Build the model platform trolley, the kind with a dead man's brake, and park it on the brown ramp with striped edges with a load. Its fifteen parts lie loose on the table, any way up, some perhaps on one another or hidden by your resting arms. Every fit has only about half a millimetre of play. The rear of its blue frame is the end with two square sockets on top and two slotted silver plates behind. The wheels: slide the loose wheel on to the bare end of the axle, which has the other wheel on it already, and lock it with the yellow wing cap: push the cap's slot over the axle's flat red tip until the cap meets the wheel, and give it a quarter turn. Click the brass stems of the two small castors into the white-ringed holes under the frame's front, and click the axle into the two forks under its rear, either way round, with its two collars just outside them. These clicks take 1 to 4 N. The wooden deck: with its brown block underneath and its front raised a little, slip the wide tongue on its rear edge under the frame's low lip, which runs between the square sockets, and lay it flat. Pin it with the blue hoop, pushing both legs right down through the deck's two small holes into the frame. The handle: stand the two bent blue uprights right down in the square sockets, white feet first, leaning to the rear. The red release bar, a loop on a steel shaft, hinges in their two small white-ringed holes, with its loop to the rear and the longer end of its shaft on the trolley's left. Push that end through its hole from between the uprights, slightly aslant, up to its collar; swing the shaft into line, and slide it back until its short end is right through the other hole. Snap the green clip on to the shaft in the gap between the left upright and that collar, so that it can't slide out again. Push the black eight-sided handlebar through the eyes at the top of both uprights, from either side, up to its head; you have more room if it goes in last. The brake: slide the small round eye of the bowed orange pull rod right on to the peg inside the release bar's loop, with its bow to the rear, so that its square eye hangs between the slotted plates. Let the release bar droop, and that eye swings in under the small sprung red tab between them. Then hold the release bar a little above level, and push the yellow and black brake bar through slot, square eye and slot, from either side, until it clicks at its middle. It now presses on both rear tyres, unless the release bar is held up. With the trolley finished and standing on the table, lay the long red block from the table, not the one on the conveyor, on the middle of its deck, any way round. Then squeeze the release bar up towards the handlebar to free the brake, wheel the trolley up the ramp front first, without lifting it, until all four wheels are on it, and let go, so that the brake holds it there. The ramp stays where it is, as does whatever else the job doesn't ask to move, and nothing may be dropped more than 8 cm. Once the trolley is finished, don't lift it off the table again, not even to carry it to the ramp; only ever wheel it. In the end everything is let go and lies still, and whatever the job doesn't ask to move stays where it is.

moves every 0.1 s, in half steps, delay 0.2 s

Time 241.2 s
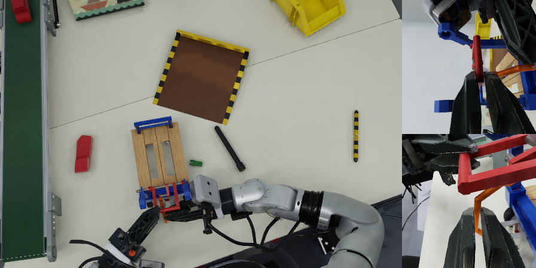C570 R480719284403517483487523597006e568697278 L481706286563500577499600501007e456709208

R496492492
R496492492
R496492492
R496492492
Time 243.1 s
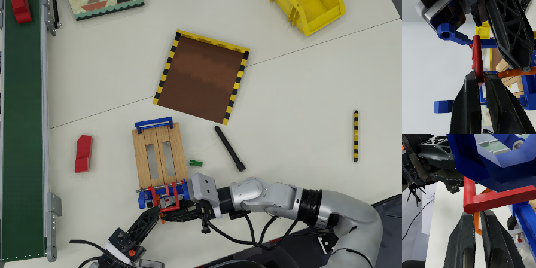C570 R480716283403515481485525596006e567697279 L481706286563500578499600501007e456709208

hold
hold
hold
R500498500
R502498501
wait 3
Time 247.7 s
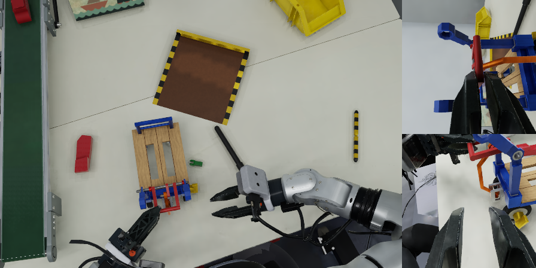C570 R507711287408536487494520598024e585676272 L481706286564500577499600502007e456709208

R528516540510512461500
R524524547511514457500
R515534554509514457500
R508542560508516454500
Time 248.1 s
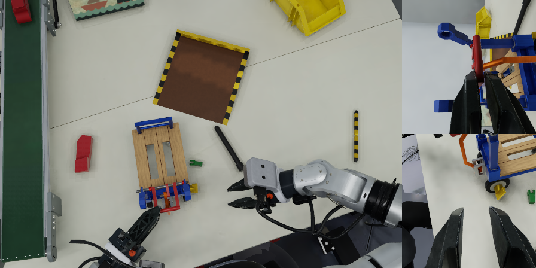C570 R512712292416554494502515599024e586669273 L481706286564500577499600502007e456709208

R497550567508516454500
R491552567509516457500
R494548559506516464500
R496540554506514470500
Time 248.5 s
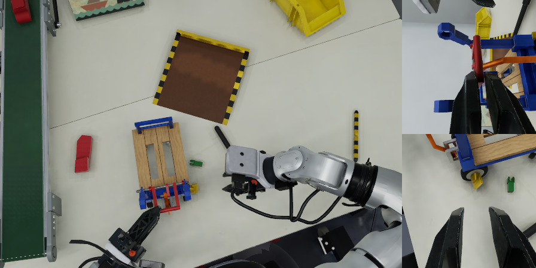C570 R509719302432574501510507599024e577673282 L481706286564500577499600502007e456709208

R494530547505512479500
R490524539506510483500
R494518536505508487500
R494512530506506489500
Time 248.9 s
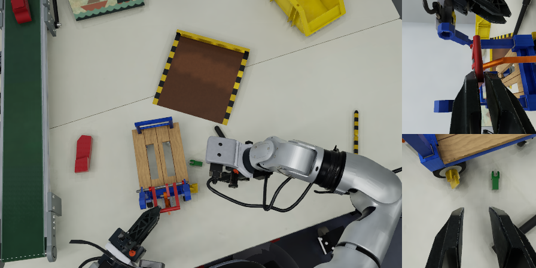C570 R507724307442581505515504599024e569676288 L481706286564500577499600502007e456709208

R496508528505506491500
R496506524505504493500
R496504524505504493500
R496504524505504493500
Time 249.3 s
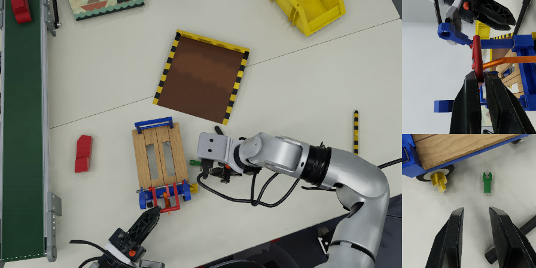C570 R505727311447584508517502599024e564677290 L481706286564500577499600502007e456709208

R495502521504504495500
R498500518506504496500
R502496513
R502494511
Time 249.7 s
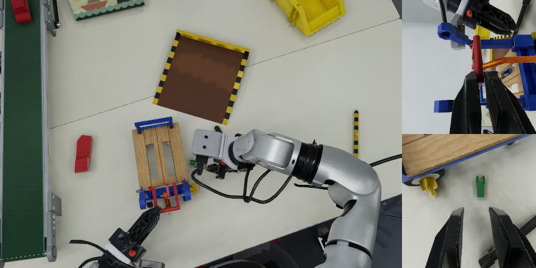C570 R504729313449586509518501598024e561678291 L481706286564500577499600502007e456709208

R500492511
R500492511
R500492511
R501494509
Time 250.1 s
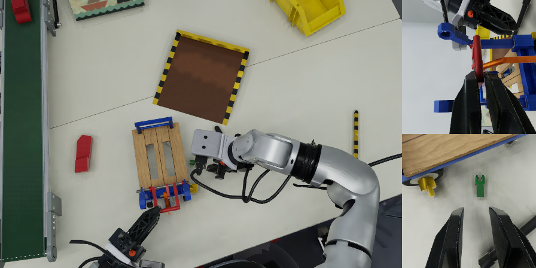C570 R504729313450586509518500598024e561678291 L481706286564500577499600502007e456709208

R502498507
R501498504
hold
hold
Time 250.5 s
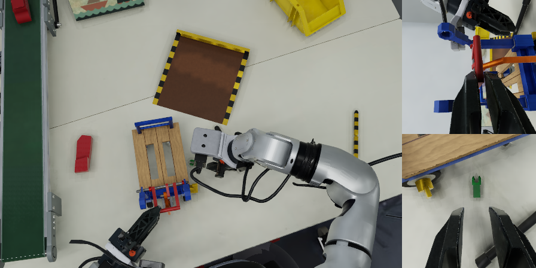C570 R504728314450586510519499598024e561677291 L481706286564500577499600502007e456709208

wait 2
R490524505500498500500 L500504500509500503494
R478546509 L497508501519502507494
R478552509500496500500 L497512501526502509494
R485546505 L497514501528502510494
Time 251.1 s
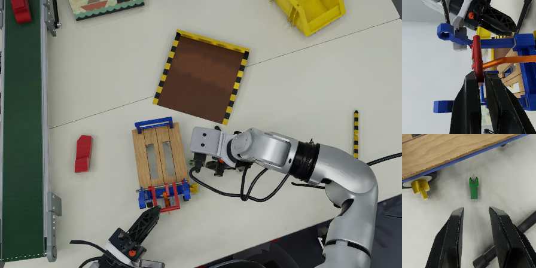C570 R502731315450586511518498598024e559678291 L481706287563496577498600507007e457710208

R490536503 L498514499527500508494
R490532499 L497514501527500508494
R494522498 L500510500517500506494
R499514496 L500508500507500505494
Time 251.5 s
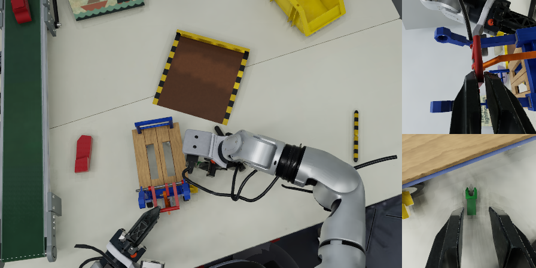C570 R499737316450586511518498598024e555682291 L480707287564485575495597524007e460713210

R500508494500498500476
R498506493497498501476
R498504493497498501489
R500506494498500499492
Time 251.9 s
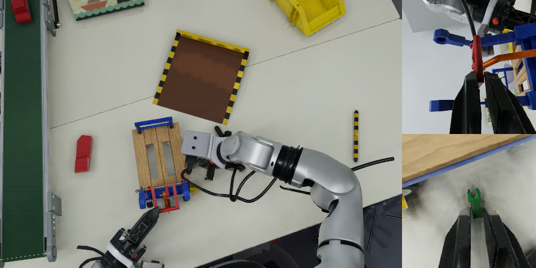C570 R499739317450586511518497598010e555683291 L480708287564484575493596527007e461713211

R499504496500500500492
R500504494498500499492
R500490494
R501478496
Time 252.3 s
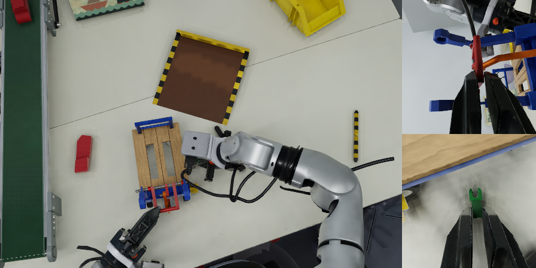C570 R499739316450586511517497598009e555683291 L480708287564484575493596527007e461713211

R501472498
R497472503
R495474502
R496476505
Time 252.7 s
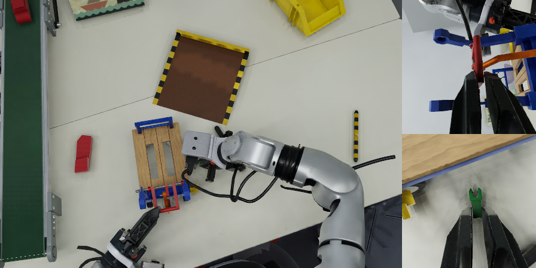C570 R500737315451587510517498598009e555682291 L480708287564484575493596527007e461713211

R495472507
R496472505
R496472505
R496476505
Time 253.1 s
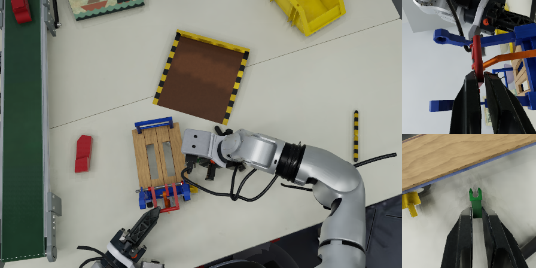C570 R500734316451587510517498598009e555680292 L480708287564484575493596527007e461713211

R496482505
R497486503
R496488505
R496488505
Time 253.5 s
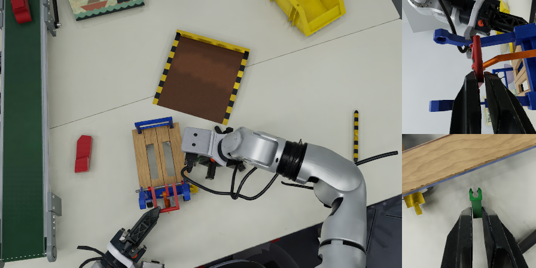C570 R500732315451587510517499598009e556679292 L480708287564484575493596527007e461713211

R495488507
R495488507
R496492505
R499496504
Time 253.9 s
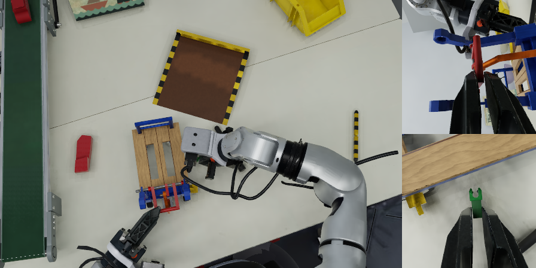C570 R499731316451586510517498598009e556679292 L480708287564484575493596527007e461713211

hold
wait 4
R506488502511488506492 L502496501492502499494
R510478501522476510492 L504494499482502498494
R509474499529464513492 L505490498476502496494
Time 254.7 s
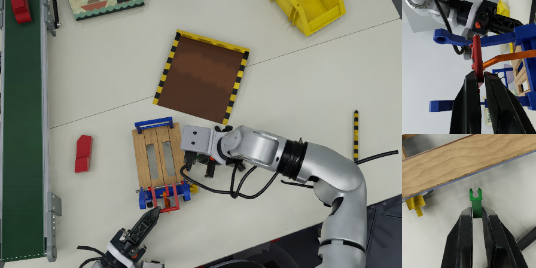C570 R499730316450586511517498598009e556678292 L480708287564484575493596527007e461713211

R505478491528462512492 L503490497474500495494
R503476492529462513492 L503490499472500494494
R503476492529462513492 L501490498472500494494
R499478491529462513492 L501490498472500494494
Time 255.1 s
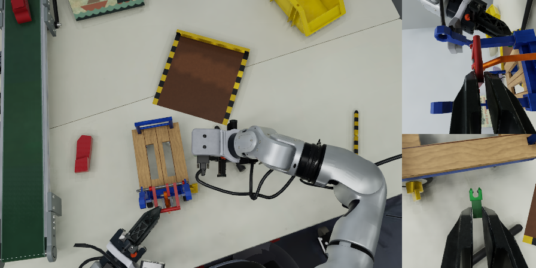C570 R502724318440579515498481598009e564675290 L481707287564494576495599511007e458711209

R499478491529462513492 L500490500475500493494
R495480490529462513492 L500490500475500493494
R495480490529462513492 L500490500472500494494
R493480489529462513492 L499488502472500494494
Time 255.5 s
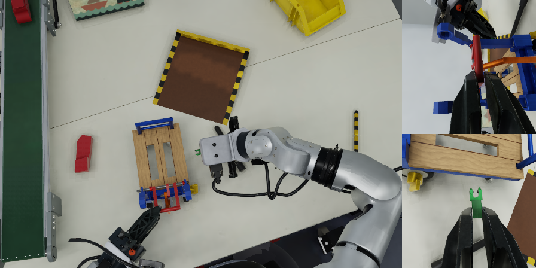C570 R502719318431571515481462591009e570674287 L481705286564504576498600496007e454708208

R494482492529464513492 L499488502472500494494
R493484491529464513492 L499492502482498496494
R493484489529464513492 L499496502492498497494
R493484489529464513492
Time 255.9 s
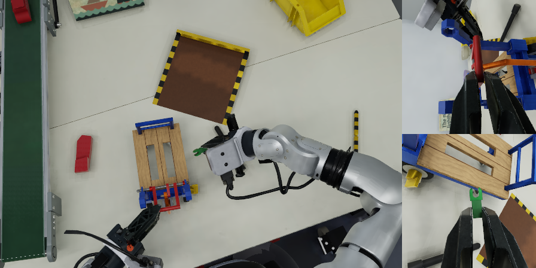C570 R500716317424563512468447578008e572674286 L481704286565514575501598481007e451705208

R491482490529466513492
R489482490529466513492
R486484486529466515492
R486486486529466515492
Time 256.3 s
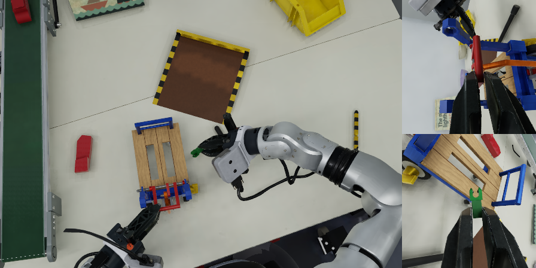C570 R498711316417555505457429556008e572675286 L481704286564515575502598480007e451705208

R488486487529466513492
R487488489529466513492
R485484488529464513492
R483484488529464515492
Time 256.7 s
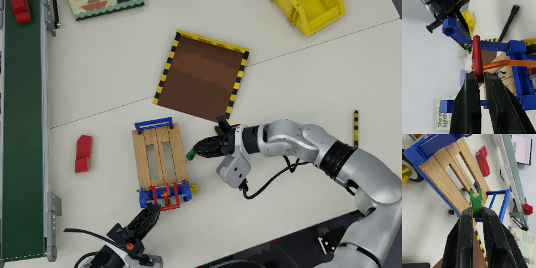C570 R495708315412548497454417532008e570677287 L481704287564515575502598479007e451705208

R486484486529466513492
R486488486528466512492
R484488486528466512492
R481490487528466512492
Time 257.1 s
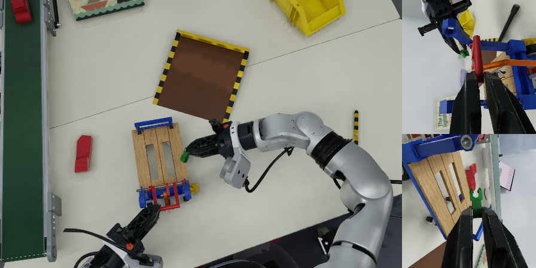C570 R491704313410542486457410506008e564678290 L481704287564515575502598479007e451705208

R483490488528466512492
R482492485528466512492
R482496485528468510492
R478498484528468510492
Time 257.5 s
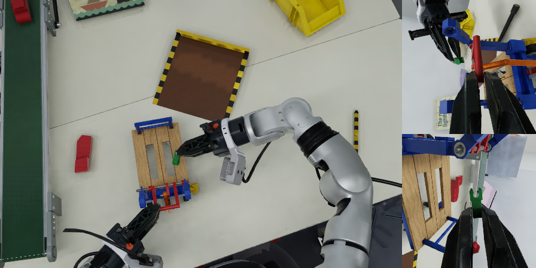C570 R487701311411538475465408484008e557677292 L481704287564515575502598479007e451705208

R476498485528466510492
R474500484529466508492
R474506484530468506492
R470508483529468508492
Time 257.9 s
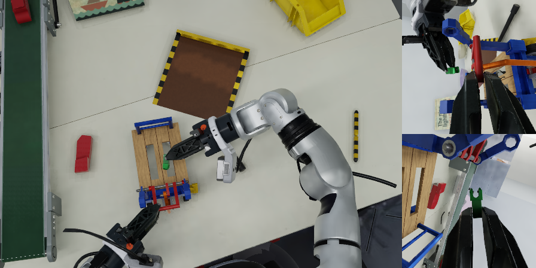C570 R481698308414535463479410462008e549675294 L481704287564515575502598479007e451705208

R466508482531468509492
R480510491520480505492
R484510492518482504492
R480506491516482503492
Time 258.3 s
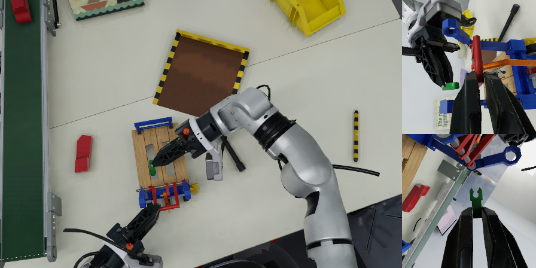C570 R474697304420537453496418443008e540671294 L481704287564515575502598479007e451705208

R482506491514484503492
R491508497511490500492
R494508498508492501492
R496510492506494500492
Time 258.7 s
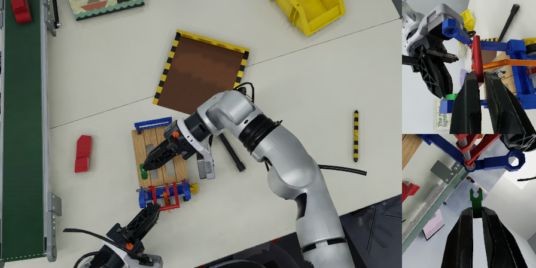C570 R471697303423538449503422438008e535670293 L481704287564515575502598479007e451705208

R501516490
R503518486e518496504
R502516484e516496503
R502518484
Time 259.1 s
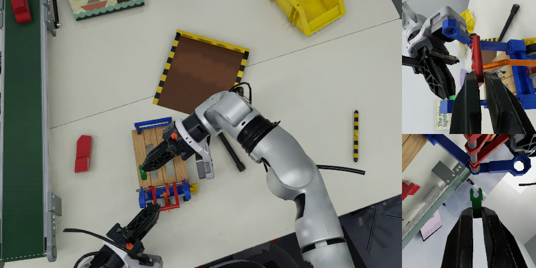C570 R471698302423539449505424435008e535670293 L481704287564515575502598479007e451705208

R500514487
R500512494
R501510498
R503508499
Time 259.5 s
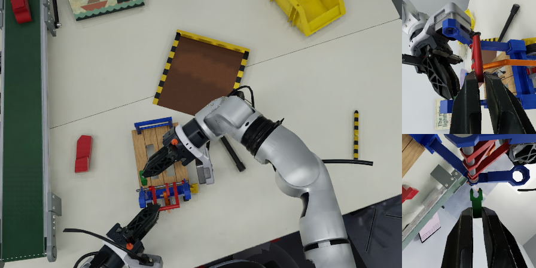C570 R471699300424539448506424435008e537670293 L481704287564515575502598479007e451705208

R501508496
R501508496
R503506499
hold
hold
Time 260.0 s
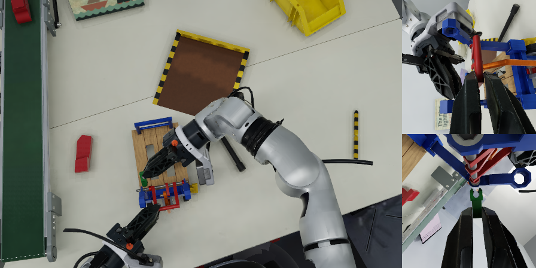C570 R471700300424539448505424435008e537670293 L481704287564515575502598479007e451705208

hold
hold
R498500499
R498498499501498503493
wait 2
R499504497
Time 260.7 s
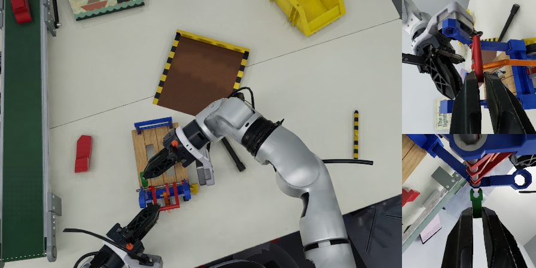C570 R471700299424538448506424435008e538670293 L481704287564515575502598479007e451705208

R500508494
R501510492
R500506489
R499504491
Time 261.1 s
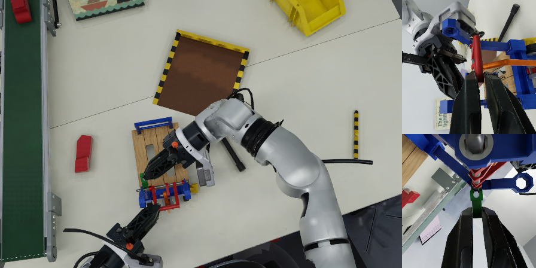C570 R471701299424539447506424435008e538671293 L481704287564515575502598479007e451705208

R500508489
R500504494
R499502496
hold
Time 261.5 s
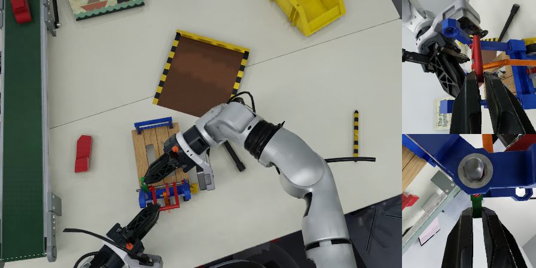C570 R471703297424539448506424435008e540672294 L481704287564515575502598479007e451705208

hold
R500498500500500500514
R501498503500500500509
R502498501500500500505
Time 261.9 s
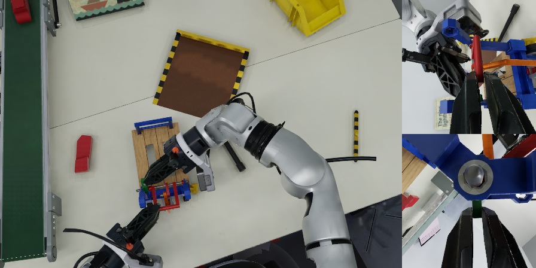C570 R471703297424539448506425435009e540672294 L481704287564515575502598479007e451705208

hold
hold
hold
hold
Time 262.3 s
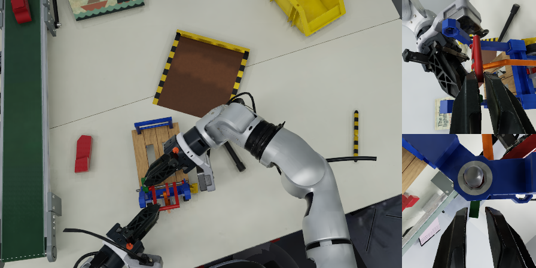C570 R471703297424539448506425435016e540672294 L481704287564515575502598479007e451705208

R513492511
R527484520
R536482524
R538480524
R539484516490508505507
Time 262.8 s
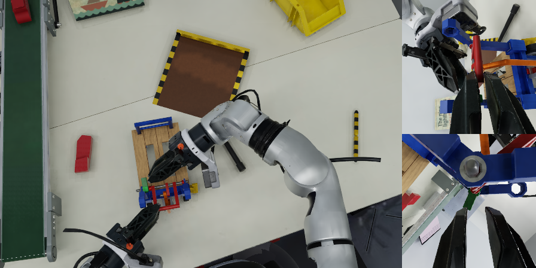C570 R475701300424538448506424435016e543671294 L481704287564515575502598479007e451705208

R541486510478518509507
R542484502469524516505
R536480496467524520500
R535478498469524521500
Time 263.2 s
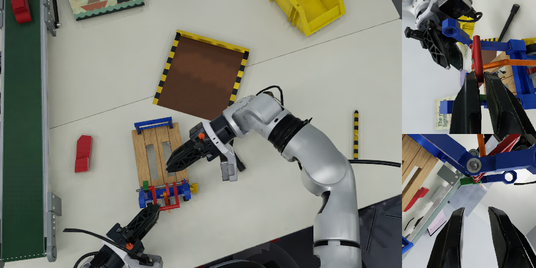C570 R484699303417531453502418443023e551672293 L481704287564515575502598479007e451705208

R532476499469524523500
R534478501469524523500
R534478501469526523500
R535480504469526523500
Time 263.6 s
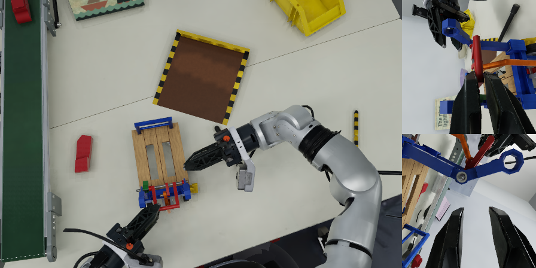C570 R492698304408513463503408460024e563676290 L481704287564515575502598479007e451705208

R537482505469526523500
R537484505469528521500
R538484507471528522500
R538486507470528523500
